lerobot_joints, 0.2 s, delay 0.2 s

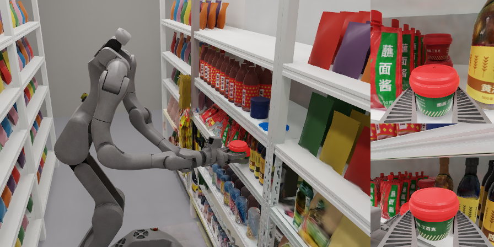R joints -70 -14 -5 -107 8 -3 24, 571 -74 126, 83 53 -15, 54 -84 0, 83. L joints 45 -12 32 -50 1 -23 49, 633 55 34, 95 26 -16, 26 -97 1, 82. Base. Camera 153 -1653 864, 9 93 -34, 100 -10 0
{"right_j1.pos": -70.1, "right_j2.pos": -14.2, "right_j3.pos": -4.6, "right_j4.pos": -107.0, "right_j5.pos": 7.8, "right_j6.pos": -3.3, "right_j7.pos": 24.3, "right_grip.pos": 69, "left_j1.pos": 45.3, "left_j2.pos": -11.9, "left_j3.pos": 31.8, "left_j4.pos": -50.4, "left_j5.pos": 0.5, "left_j6.pos": -23.4, "left_j7.pos": 48.6, "left_grip.pos": 68, "forward.pos": 0.0, "left.pos": 0.0, "turn_left.pos": 0.0}

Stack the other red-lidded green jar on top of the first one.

{"right_j1.pos": -70.1, "right_j2.pos": -14.2, "right_j3.pos": -4.6, "right_j4.pos": -107.0, "right_j5.pos": 7.8, "right_j6.pos": -3.3, "right_j7.pos": 24.3, "right_grip.pos": 50, "left_j1.pos": 44.0, "left_j2.pos": -11.6, "left_j3.pos": 32.4, "left_j4.pos": -47.7, "left_j5.pos": -0.2, "left_j6.pos": -25.1, "left_j7.pos": 48.9, "left_grip.pos": 50, "forward.pos": -0.1, "left.pos": 0.1, "turn_left.pos": 0.0}
